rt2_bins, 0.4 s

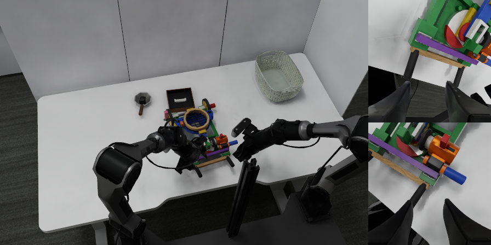R 199 -104 103, 31 36 -88, 64 -76 -9, 36. L 182 44 113, 4 -42 -90, 56 -74 37, 40. Camera -433 230 1231, 57 -12 -81, -21 -98 0

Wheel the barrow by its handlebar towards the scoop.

0 123 131 129 132 167 89 160 114 141 122 147 106 89 154
